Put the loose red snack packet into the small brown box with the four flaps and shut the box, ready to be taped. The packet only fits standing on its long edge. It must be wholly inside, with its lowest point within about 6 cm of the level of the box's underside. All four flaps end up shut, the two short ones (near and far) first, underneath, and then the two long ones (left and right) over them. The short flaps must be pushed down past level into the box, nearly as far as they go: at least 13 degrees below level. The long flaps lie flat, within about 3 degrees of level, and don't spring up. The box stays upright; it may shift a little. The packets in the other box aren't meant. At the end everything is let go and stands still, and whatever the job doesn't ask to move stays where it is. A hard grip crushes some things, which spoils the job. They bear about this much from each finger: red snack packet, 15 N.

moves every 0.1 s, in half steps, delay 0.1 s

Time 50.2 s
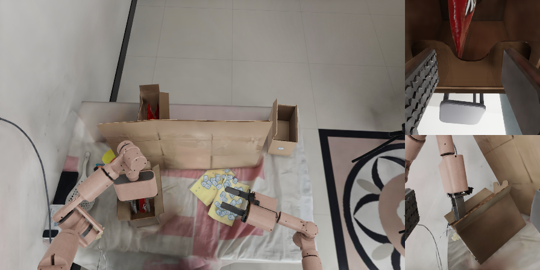C560 R521785347406489534524549584082e599786250 L441813344505594465599501515033e394747319

L476440580502500500486
L476440580
L488464547
L497488514
hold
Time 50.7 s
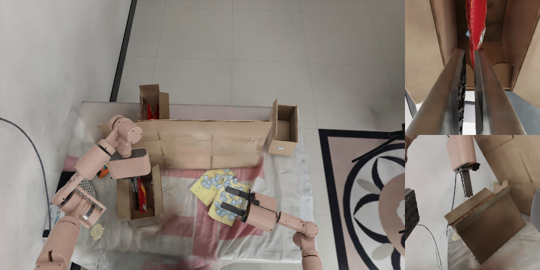C560 R521785347406489534524549584082e599786250 L435801359504594466599501515005e398733327

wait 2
L498502506504500500500e498502498
L486514521512500505500e492512493
L471526538523500512500e487524487
L462530553535500517500e478536478
L461528565545502518500e472544472
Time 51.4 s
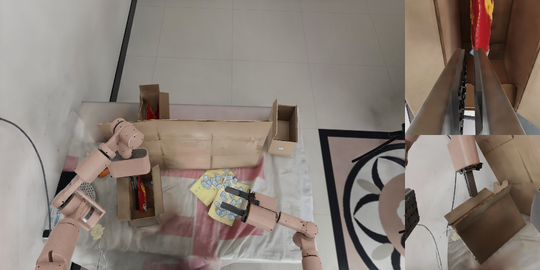C560 R521785347406489534524549584082e599786250 L432804365499598478599504515005e396736325

L464516573551502514500e469548465
L472500576555502510500e467550461
L480482571556504508500e467546459
L491464560554504504500e469542459
L498454548548502500500e473538462
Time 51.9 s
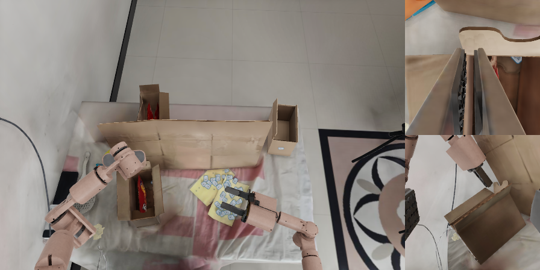C560 R521785347406489534524549584082e599786250 L426805384489597522598508516005e389747317

L503452534540502497500e477530466
L506456523530502496500e482522475
L505472510518502497500e489514483
L502492502508502501500e495506492
hold
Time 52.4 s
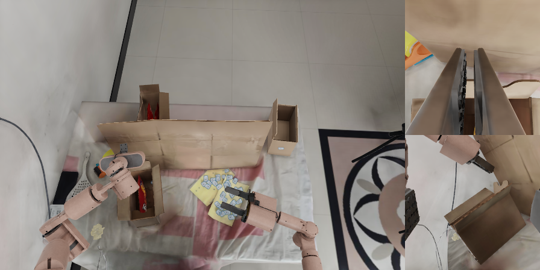C560 R521785347406489534524549584082e599786250 L426794392491585553599501516005e384754310

hold
hold
hold
L500510504
L497522508
L497528508498498498500
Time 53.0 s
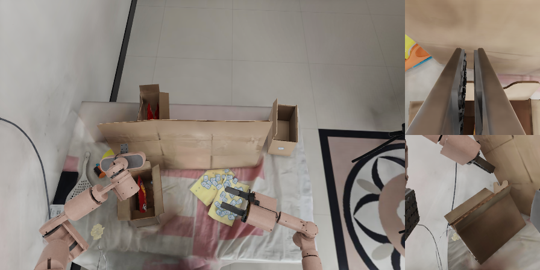C560 R521785347406489534524549584082e599786250 L427795393491584554599501516005e384754309

L497528508
L499526510
L497520508
L498522504
L500526504
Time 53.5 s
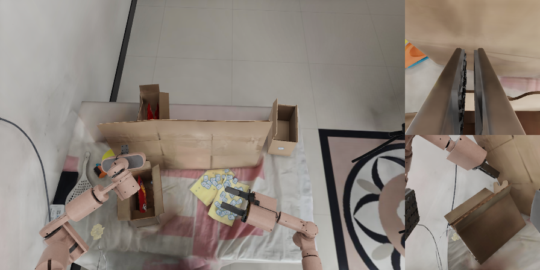C560 R521785347406489534524549584082e599786250 L426801395491584553599500517005e383756308

L500530502
L500520502
L498510494
L501502490
L504504480492500499500
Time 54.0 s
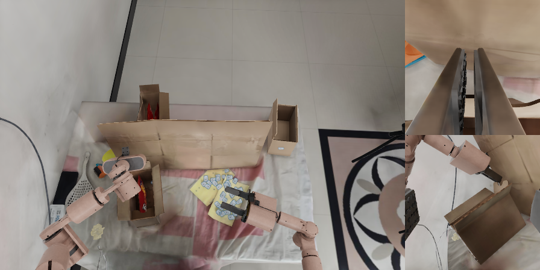C560 R521785347406489534524549584082e599786250 L425806395491584553599500517005e383758306

L504506472482500499500
L504504470478500496500
L504504480484500497500
L503502482486500497500
L504504476480500496500
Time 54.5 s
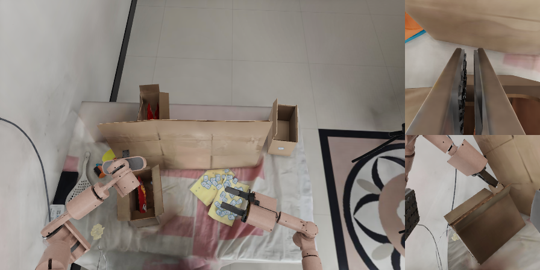C560 R521785347406489534524549584082e599786250 L426808388493591541599500517005e385755309

L504504474478500496500
L503500484486500499500
L503504486486500499500
L505508484482502497500
L505508484482500497500
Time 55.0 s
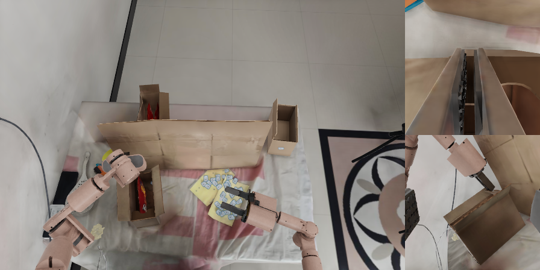C560 R521785347406489534524549584082e599786250 L427810383495597525599501517005e387752313

L503506486484500497500
L503502492492500497500
L500506496
L500510494
L500512494
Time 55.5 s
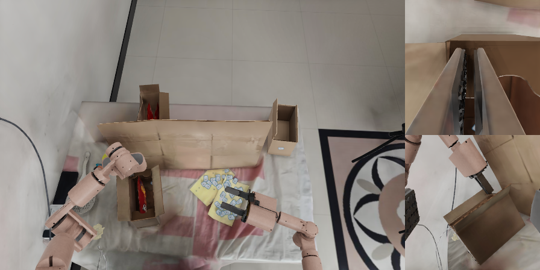C560 R521785347406489534524549584082e599786250 L428811380497599516599500517005e389751315

L500510494
L500510496
L500508496
L500508496
L500508496
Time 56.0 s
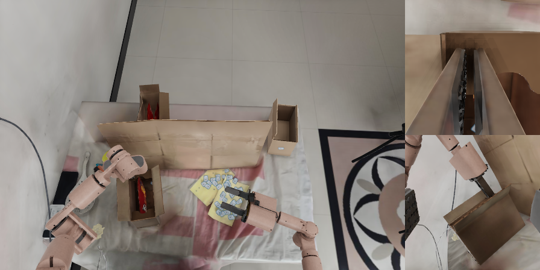C560 R521785347406489534524549584082e599786250 L428813379497599516599500517005e388752313

L500506496
L500506496
L500506498
L500506498
L500504498
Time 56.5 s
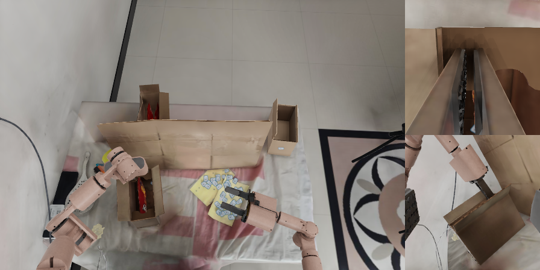C560 R521785347406489534524549584082e599786250 L429815378497599516599500516005e388753313

L500504498
L500504498
L500504498
L500504498
L500506498
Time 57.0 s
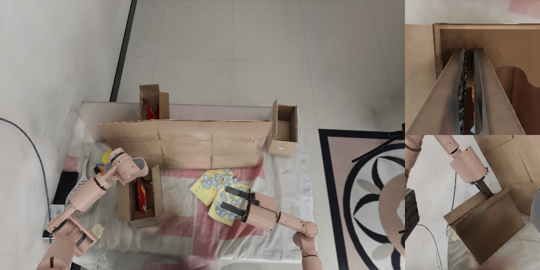C560 R521785347406489534524549584082e599786250 L429816378497599516599500516005e388754312

L500506498
L500504496
L500502498
hold
hold
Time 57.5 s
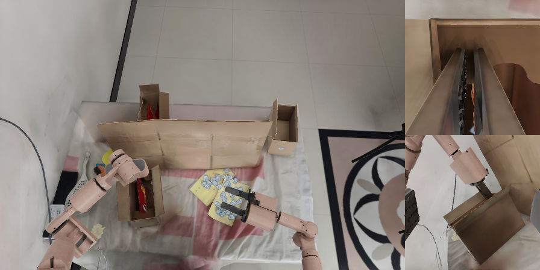C560 R521785347406489534524549584082e599786250 L429817377498599516599500516005e388754311

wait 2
L500504500
L498504500500502502500
L498504498
hold
L500504500
L500506500
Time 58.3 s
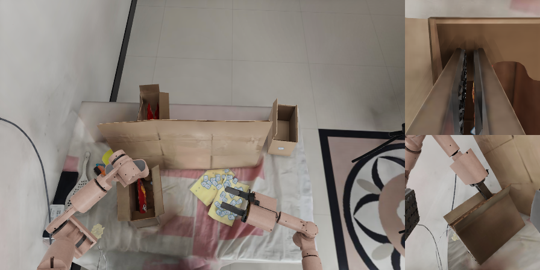C560 R521785347406489534524549584082e599786250 L429818377497599517599500516005e388754311

hold
L500500500
hold
L500500498
L500498498
L500496498
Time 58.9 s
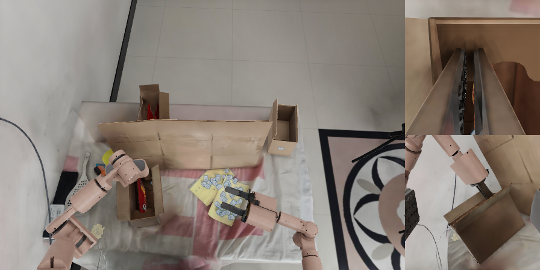C560 R521785347406489534524549584082e599786250 L429818378497598517599500516005e388754311

hold
hold
hold
L500476500
L500452500
L493454489499500486531
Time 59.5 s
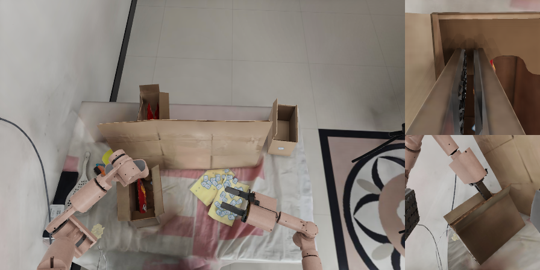C560 R521785347406489534524549584082e599786250 L429815376497599516599501515005e387754311

L486468473496502474531
L475476464492502469510
L477478466492502469500
L477478466494500471500
L477476466494500471500
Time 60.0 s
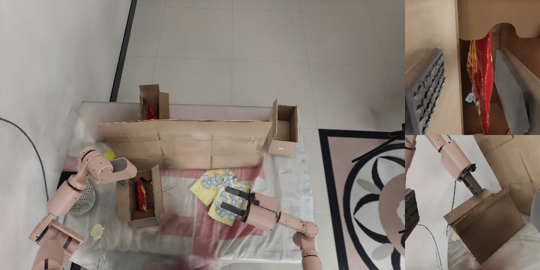C560 R521785347406489534524549584082e599786250 L425806369521597511596478514035e376753305

L477476464492502469500
L477476464492500469500
L474490478495498484500
L471504492
L470510496
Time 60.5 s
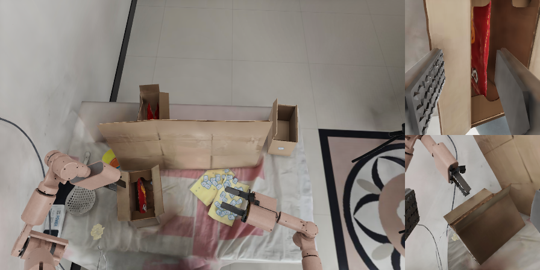C560 R521785347406489534524549584082e599786250 L419801362541591507590459515035e365753296

L472510496
L472508496
L482504497
L500512500
L512522503
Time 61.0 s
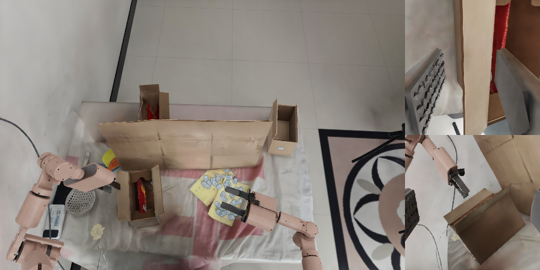C560 R521785347406489534524549584082e599786250 L414803361541591507590458515035e363753293

L514526503
L516526501
L516524501
L514524501
L514526501
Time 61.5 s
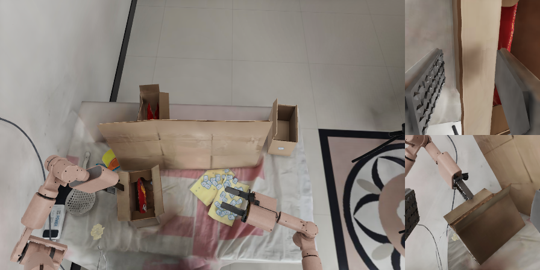C560 R521785347406489534524549584082e599786250 L417810362541591507590459515035e365756293

L514526501
L510510501500500498491
L506498500500500500491
L506492500499502514492
L506486502496500524494
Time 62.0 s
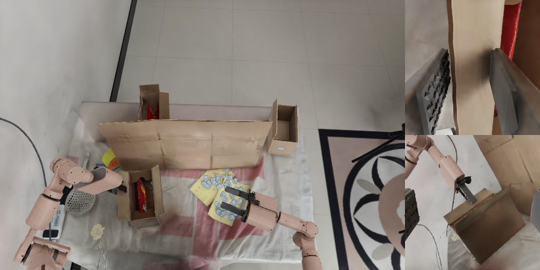C560 R521785347406489534524549584082e599786250 L419813362539592506590460516026e367757293

L510484505496502528493
L512484505498502528495
L516484505498502528494
L516488505496502528495
L520490506496502528494
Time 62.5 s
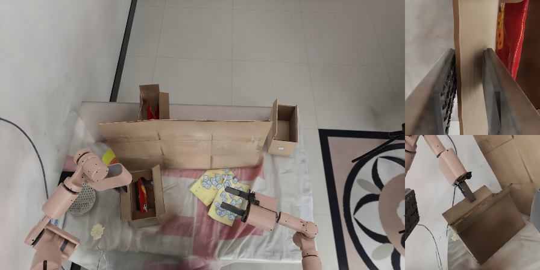C560 R521785347406489534524549584082e599786250 L421810362515599502597485517016e375753305

L518492505496502530495
L522480506499502516519
L528468506502500502521
L530480506500500500507
L528494506
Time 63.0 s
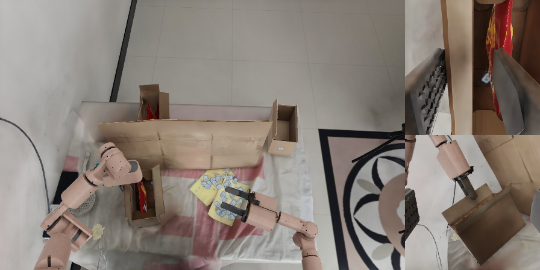C560 R521785347406489534524549584082e599786250 L426807363500600500599500517032e385750314

L530500504
L522500504
L520504504
L524508506
L520506504
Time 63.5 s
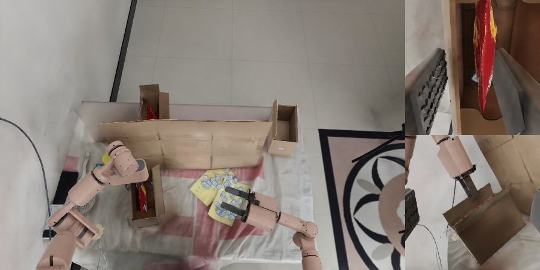C560 R521785347406489534524549584082e599786250 L432807364499600499599501516032e390750316

L516510503
L514514503
L514514501
L510514501
L508516501
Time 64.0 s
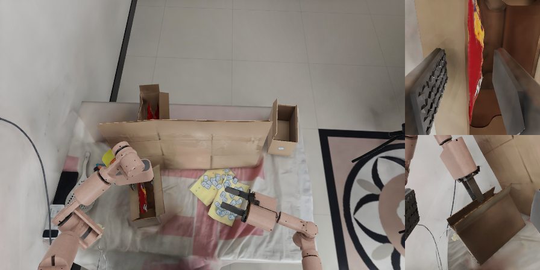C560 R521785347406489534524549584082e599786250 L436809365499600500599501516032e393750316

L506514500
L504512500
L502482500
L502450500
L502464502
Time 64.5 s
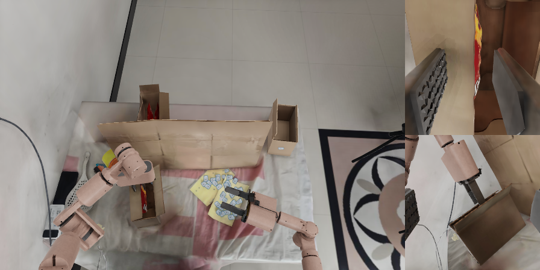C560 R521785347406489534524549584082e599786250 L437811365499600499599501516032e394751316

L500488504
L500498500
hold
L531482494499500510500
L561462489498500520500
L577452488498502522500
